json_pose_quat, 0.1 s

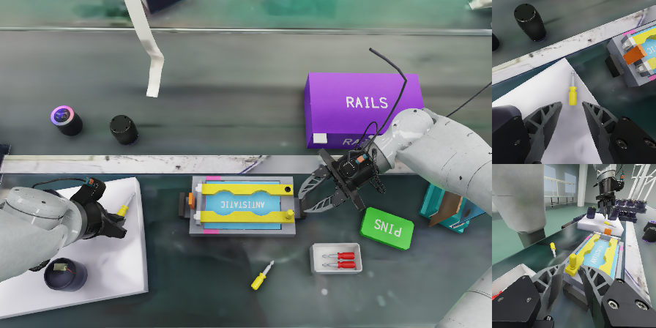R 328 -135 88, -47 79 -40, 86 51 1, 27. L 293 278 88, 32 -13 -94, -39 -92 -1, 33. Camera 96 -2 859, 38 0 -92, 1 -100 1
{"right": {"position": [0.328, -0.135, 0.088], "rotation": [0.475, -0.410, -0.728, -0.275], "gripper": 0.027}, "left": {"position": [0.293, 0.278, 0.088], "rotation": [0.031, 0.966, -0.194, 0.170], "gripper": 0.033}}

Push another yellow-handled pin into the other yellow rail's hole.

{"right": {"rotation": [0.475, -0.411, -0.728, -0.275], "gripper": 0.028}, "left": {"position": [0.297, 0.277, 0.076], "gripper": 0.032}}
